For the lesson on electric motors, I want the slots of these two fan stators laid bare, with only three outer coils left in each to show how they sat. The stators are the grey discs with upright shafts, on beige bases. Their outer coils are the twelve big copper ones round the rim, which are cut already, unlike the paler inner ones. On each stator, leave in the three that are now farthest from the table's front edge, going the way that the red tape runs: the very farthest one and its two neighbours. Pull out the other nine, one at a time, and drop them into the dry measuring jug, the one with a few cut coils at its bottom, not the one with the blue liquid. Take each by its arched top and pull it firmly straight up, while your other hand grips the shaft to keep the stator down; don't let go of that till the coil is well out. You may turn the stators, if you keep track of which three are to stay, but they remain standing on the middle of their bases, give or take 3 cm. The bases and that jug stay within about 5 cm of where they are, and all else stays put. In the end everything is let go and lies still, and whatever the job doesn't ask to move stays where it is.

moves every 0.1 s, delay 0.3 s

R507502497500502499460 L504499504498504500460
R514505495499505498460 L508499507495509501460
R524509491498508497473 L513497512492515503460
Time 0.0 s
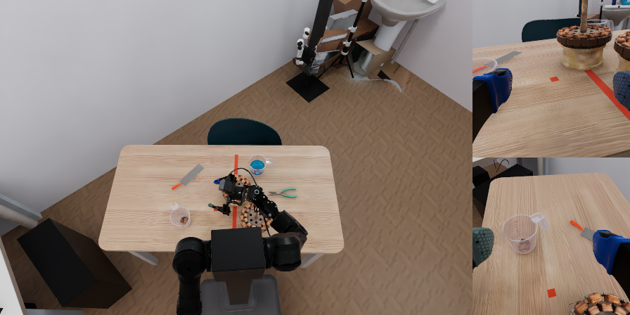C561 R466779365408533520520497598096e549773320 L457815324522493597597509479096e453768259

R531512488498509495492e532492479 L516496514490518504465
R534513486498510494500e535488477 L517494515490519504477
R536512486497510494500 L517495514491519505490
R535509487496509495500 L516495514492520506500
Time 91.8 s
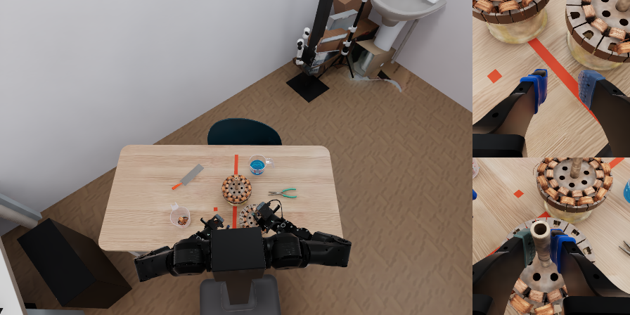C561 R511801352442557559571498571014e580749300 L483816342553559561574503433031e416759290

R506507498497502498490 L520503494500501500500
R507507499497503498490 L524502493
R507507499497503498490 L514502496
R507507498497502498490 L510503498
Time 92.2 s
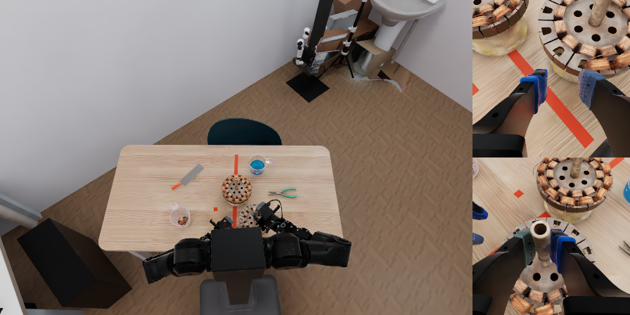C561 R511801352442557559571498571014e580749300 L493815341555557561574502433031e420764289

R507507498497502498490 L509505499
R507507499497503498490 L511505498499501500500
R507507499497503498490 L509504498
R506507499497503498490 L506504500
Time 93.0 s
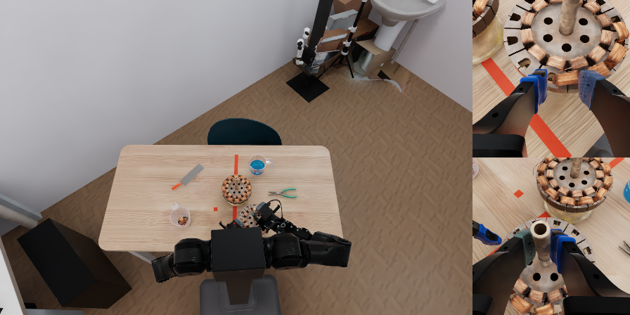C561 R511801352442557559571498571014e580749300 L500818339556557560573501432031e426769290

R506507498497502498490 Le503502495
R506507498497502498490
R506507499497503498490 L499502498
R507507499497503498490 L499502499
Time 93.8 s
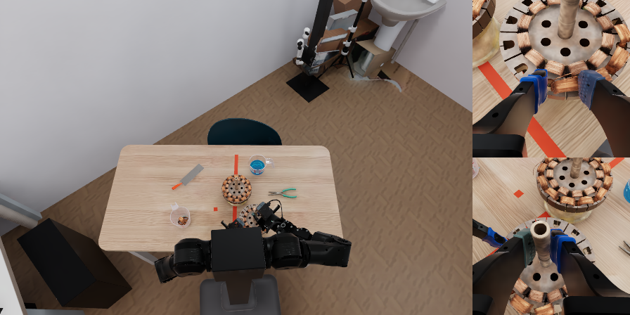C561 R511801352442557559571498571014e580749300 L502819340556557560573502431031e428771290

R506507498497502498490
R506507498497502498490 L500502498
R507507499497503498490 L500503497
R507507499497503498490 L500504498
R506507498497502498490 L500504499
R506507498497502498490 L501503500
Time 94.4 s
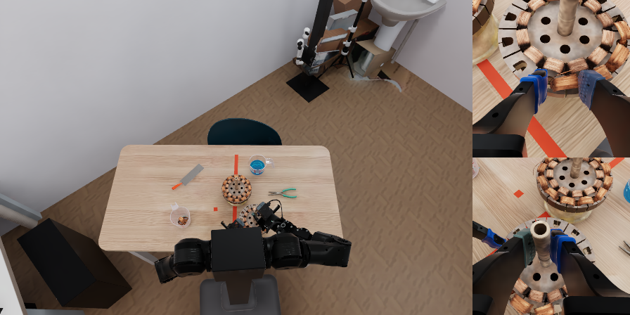C561 R511801352442557559571498571014e580749300 L501820339555558560573501432031e429771290

R507507499497503498490 L500503499
R507507499497503498490 L500502499500500500469
R506507498497502498490 L500502498500500500469
R507507498497502498490 L498502499500499501482
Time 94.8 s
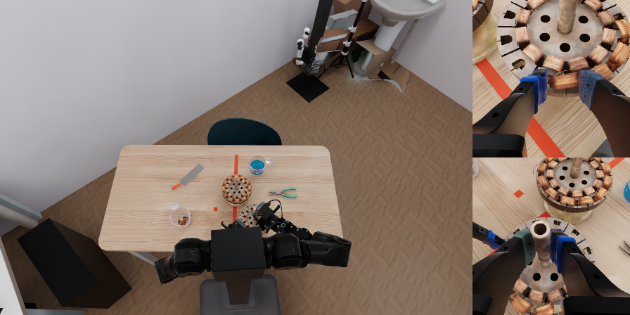C561 R511801352442557559571498571014e580749300 L502821340556556561573501432031e429771289

R507507498497502498490 L498502499500499501483
R507508498497503498490 L500497501501500500483
R507508498497503498490 L502493503502500499490
R507509497496502497490 L505488505504500497490
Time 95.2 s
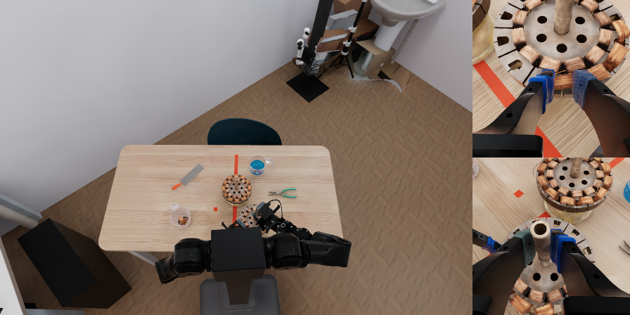C561 R511801352442557559571499571014e580749300 L502821339557556561573501431019e429771289

R508510496495502497490 L507484507506500495490
R508511496495503497490 L508483507507501494490
R509511496495503497490 L509482506506501494490
R508511496495503497490 L508482505505501495490
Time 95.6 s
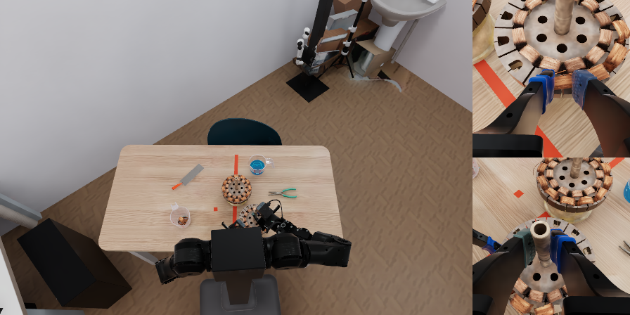C561 R511801352442557559571499571014e580749300 L502821339556556561573502432019e429771289

R508511496495503497490 L508479505505501495490
R508511496495502497490 L508477505505501495490
R508511496495502497490 L506480504504501496490
R509511496495503497490 L502487502
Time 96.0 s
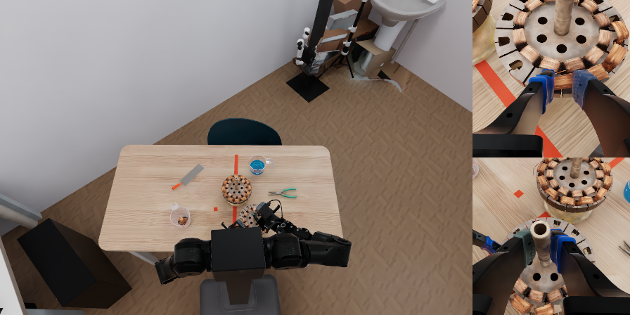C561 R511801352442557559571499571014e580749300 L503818339557554562573501431019e429771289

R509511496495503496490 L501491502
R509511496495503497490 L500494502
R508511496495502497490 L500495502
R508511496495503497490 L501496502
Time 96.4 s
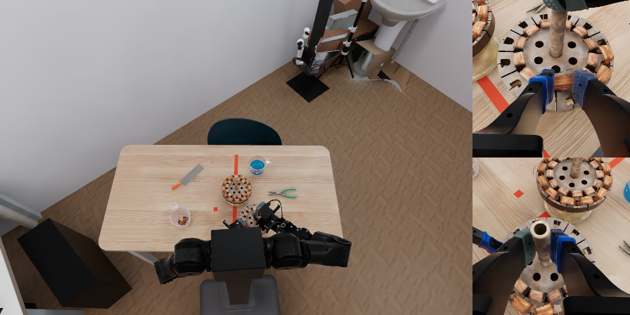C561 R511801352442557559571499571014e580749300 L505813340559550563572500431019e428771289

R509511497495503497490 L501496502
R508511496495503497490 L501496502
R509511496495503497490 L501496501
R508511496495503497490 L501498501
R508511496495503497490
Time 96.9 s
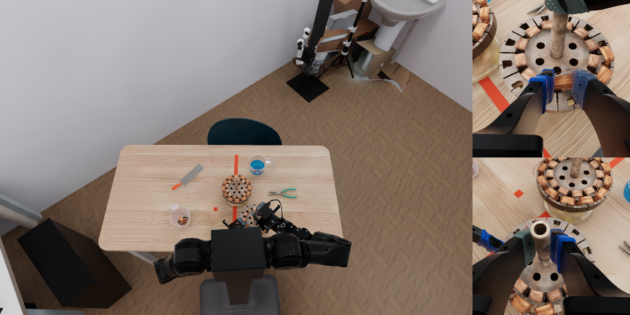C561 R511801352442557559571499571014e580749300 L505813341559550563572501431019e428770289

R508511496495502497490
R508511496495502497490
R509511496495503497490
R506505500498503498490 L493496500
R504500503501502500490 L486491500
R503499503501502501540 L474493502499498501490
R503498503501502501540 L466497503498498502490
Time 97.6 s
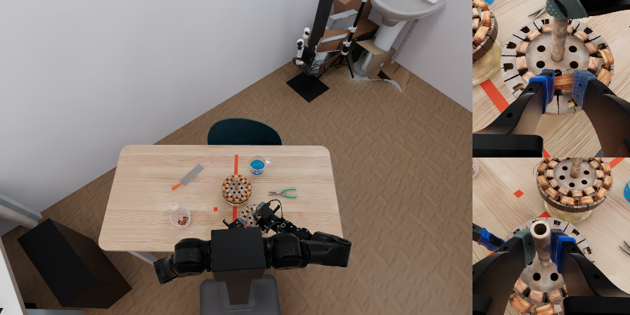C561 R511801352442557559571499571014e580749300 L504812341560549564572502431019e427769289

R504496500501502500533 L461502505497498503490
R506494498501502500514 L461503505498498503490
R509487495 L462503506498497502490
R511481494501502500500 L462503505497498502490
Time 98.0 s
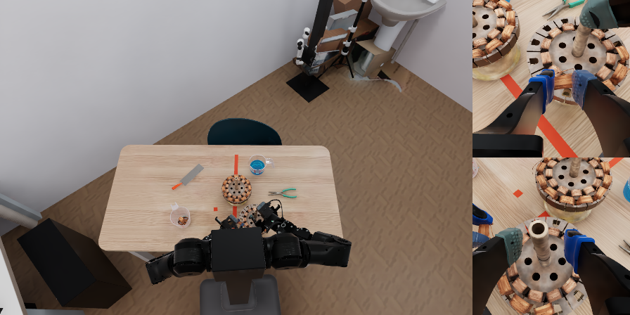C561 R511801352443557559571499570052e581748300 L493809343558550564574502432019e420764288

R505475502503505500500 L461504505497498503490
R498473510503507500500 L460505506498497503490
R488475518503509502500 L460506506498497503490
R484476524504510502500 L460505506498497503490
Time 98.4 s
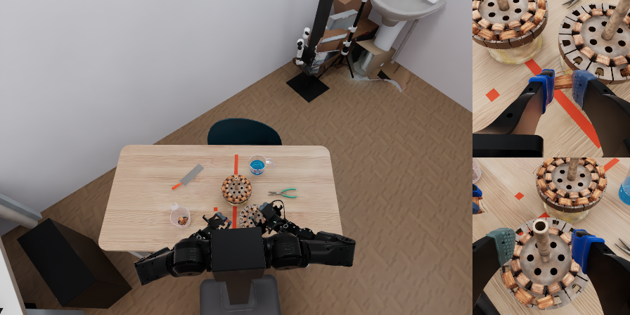C561 R514795351445556562573498568055e582745300 L479809346556552565575501434019e414756288

R479480527504511503500 L460505506497497503490
R476483529504512504500 L460505506497498503490
R474490530503513504500 L460504507498498503490
R474495530502514503500 L460503508498497503490
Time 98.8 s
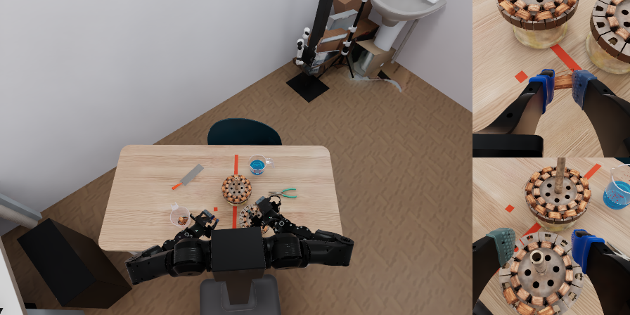C561 R509789357454557568581496558055e579751302 L465810348552555565577501436019e410749288

R474499529501516503500e456542517 L460503507498497502490
R474500529501516503500e451539515 L461502508498497502490e498493498
R475506526499518504500 L460503509499496503490e498495498
R477510524499518504500 L461503508499496502490
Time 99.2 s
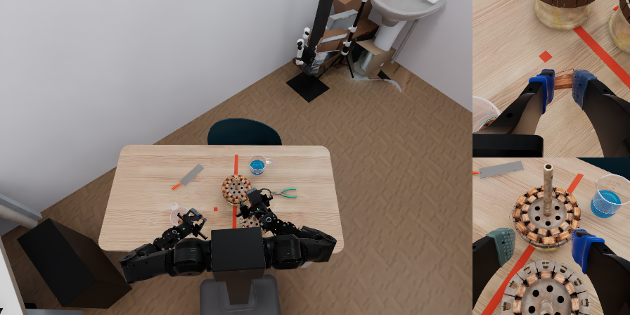C561 R502788368469555577591494541055e566765307 L451812349551559563578500438019e407744288

R482508520499513504500 L467506502497498502490
R487509515498509504500 L470504505498497502490
R494505509499505502500e478508494 L483501505
R497503509e482506492 L486501505
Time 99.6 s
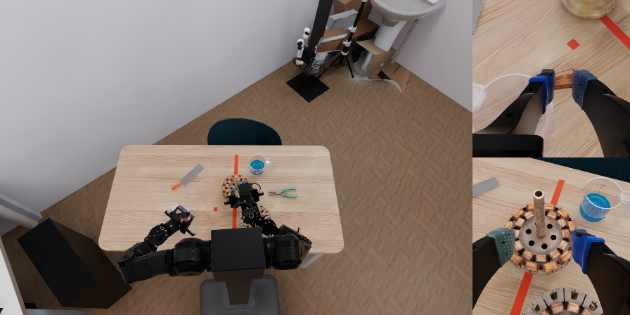C561 R494791378485556582598497520055e549777309 L438813352547561563580501440019e407742288

R496505508 L487502504
R497505505 L488503503
R498500503 L492503503500499501490
R499497502e488504490 L493504502
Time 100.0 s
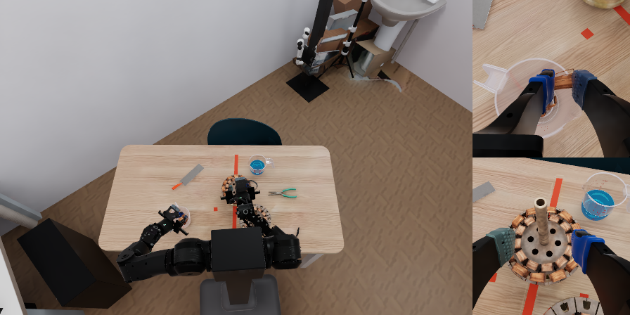C561 R493795381489557581599498515055e541780308 L431814353545563563581501441019e407742289

R499497502e485504488 L494503502
R498499499 L496503502
R497499499 L496504501
R500498501 L495506501
